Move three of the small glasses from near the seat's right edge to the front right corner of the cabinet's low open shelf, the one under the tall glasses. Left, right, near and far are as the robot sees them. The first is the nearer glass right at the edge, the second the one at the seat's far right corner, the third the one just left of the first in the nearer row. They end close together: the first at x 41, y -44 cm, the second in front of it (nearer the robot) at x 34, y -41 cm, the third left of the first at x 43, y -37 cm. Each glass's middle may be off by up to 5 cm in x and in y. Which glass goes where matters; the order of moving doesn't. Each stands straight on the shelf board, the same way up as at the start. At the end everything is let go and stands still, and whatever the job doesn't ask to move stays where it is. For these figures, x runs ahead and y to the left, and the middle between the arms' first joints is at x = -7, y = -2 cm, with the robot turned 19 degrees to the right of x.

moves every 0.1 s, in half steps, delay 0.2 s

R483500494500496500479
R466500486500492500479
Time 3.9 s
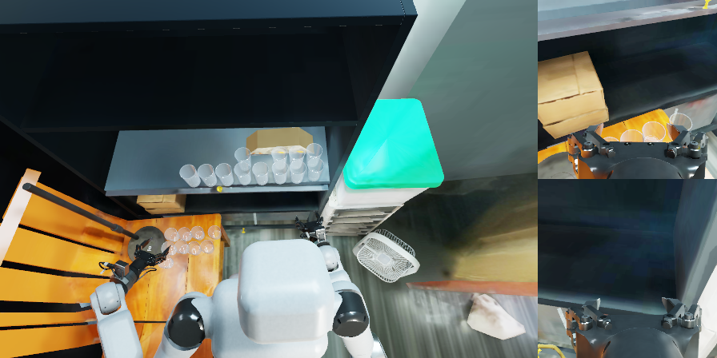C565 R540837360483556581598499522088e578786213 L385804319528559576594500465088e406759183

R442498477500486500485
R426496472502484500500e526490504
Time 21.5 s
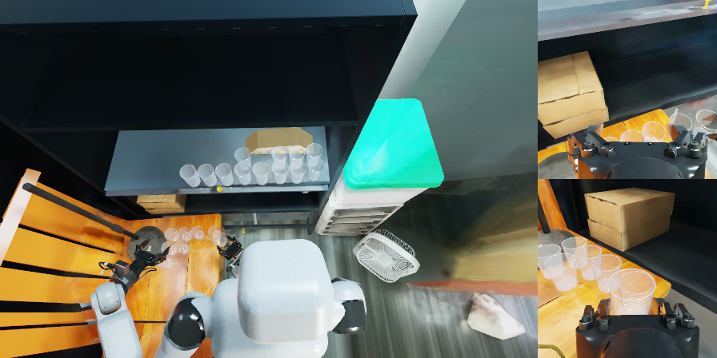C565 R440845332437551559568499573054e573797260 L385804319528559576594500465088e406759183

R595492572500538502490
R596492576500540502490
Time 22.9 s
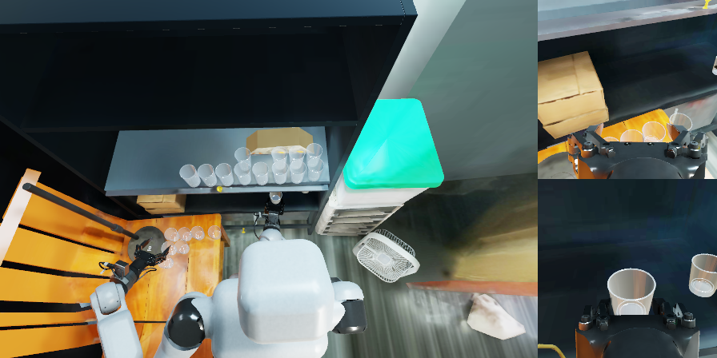C565 R508846387513550585599499486054e563799260 L385804319528559576594500465088e406759183

R568512544502518500490e515490542
R557516537502512500490e526488542
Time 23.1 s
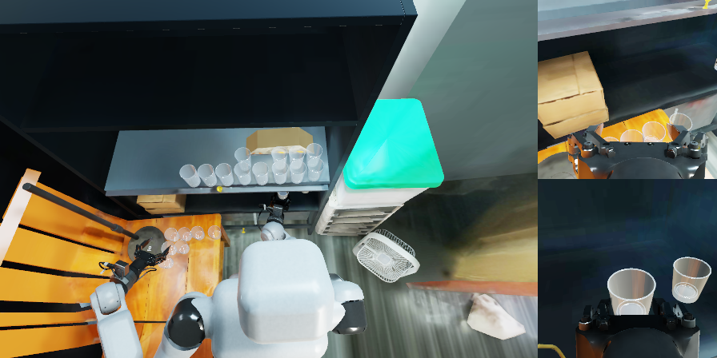C565 R517847393521551584597499476054e561799263 L385804319528559576594500465088e406759183

R536522524
R516528512
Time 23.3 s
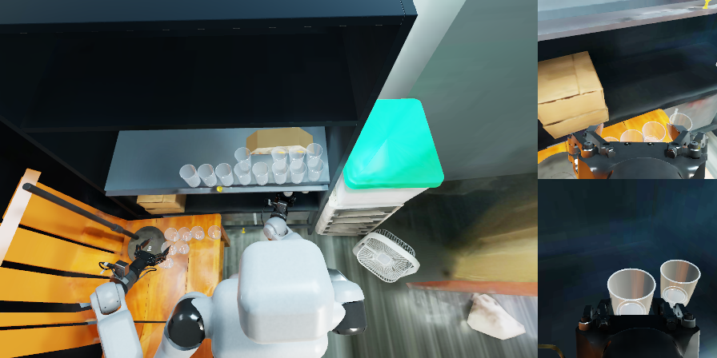C565 R523848398526550582595500470054e562798267 L385804319528559576594500465088e406759183

R503524503
R500514502e512494519
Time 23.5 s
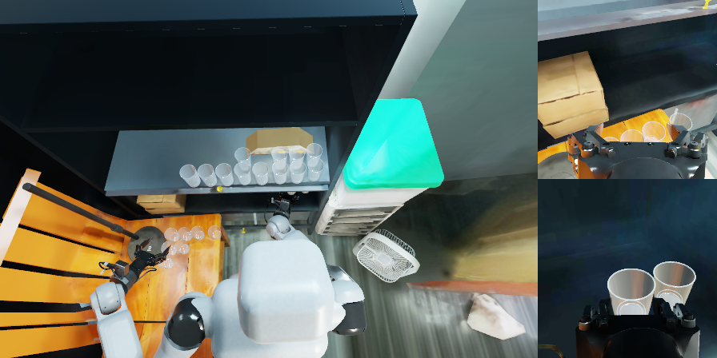C565 R527851400527550582595499469054e564798269 L385804319528559576594500465088e406759183

R495502503e512494519
hold
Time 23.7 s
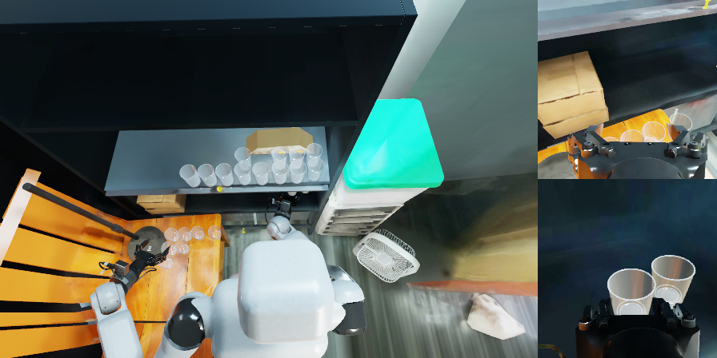C565 R527853400527550582595499469054e564797270 L385804319528559576594500465088e406759183

hold
hold
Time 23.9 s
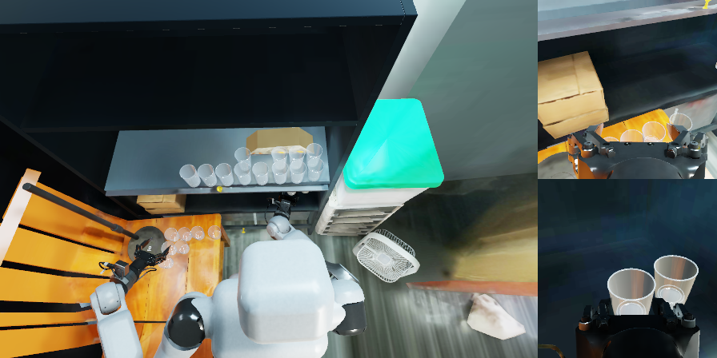C565 R527853400527550582595499469054e566797272 L385804319528559576594500465088e406759183

R500502498500500500516
R500504498500500500516
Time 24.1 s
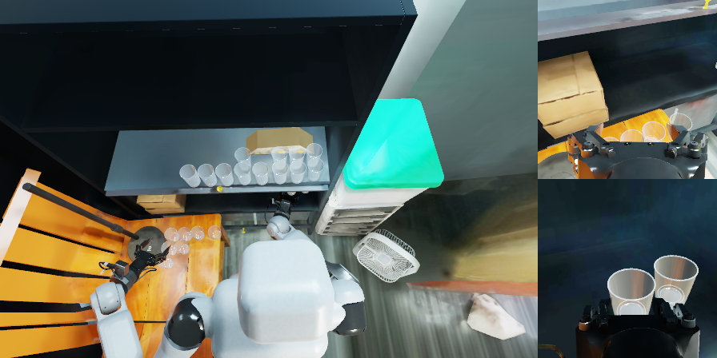C565 R527853400527550582595499469054e566797272 L385804319528559576594500465088e406759183

R500502500500500500513
Re507496508
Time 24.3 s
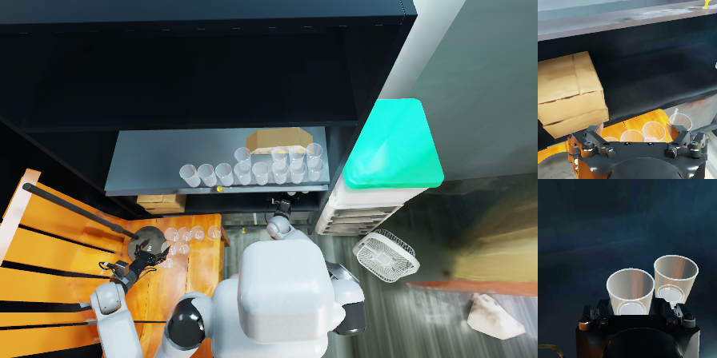C565 R527853400527550582595499469060e566797272 L385804319528559576594500465088e406759183

Re507496508
hold
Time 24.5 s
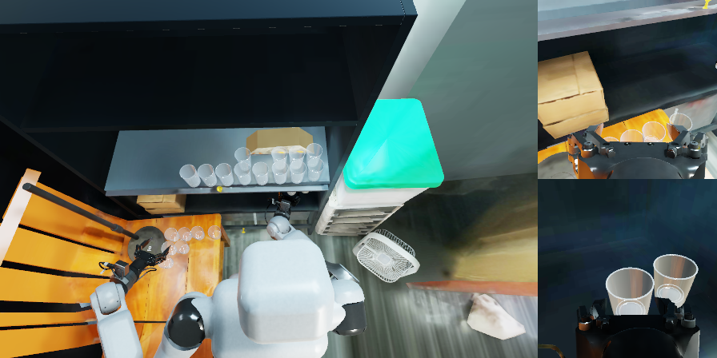C565 R527854400527550582595499469069e566797272 L385804319528559576594500465088e406759183

hold
hold
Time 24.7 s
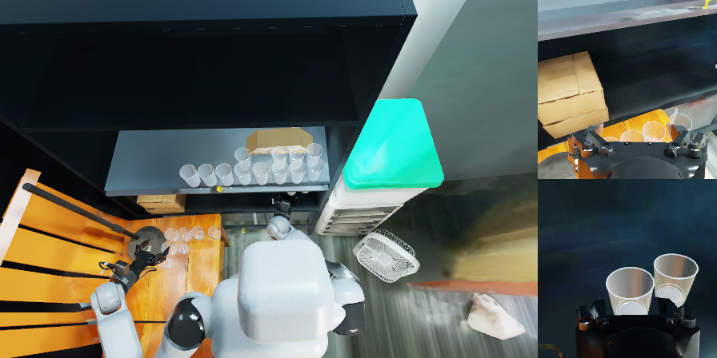C565 R527854400527550582595499469069e566796272 L385804319528559576594500465088e406759183

R495492487
R491484474
R481474455
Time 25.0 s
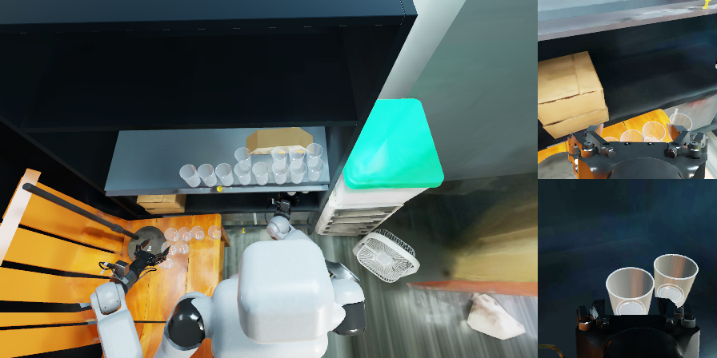C565 R527853400527550582595499469069e566797272 L385804319528559576594500465088e406759183

R477466444
R461458428500486502500e546494467
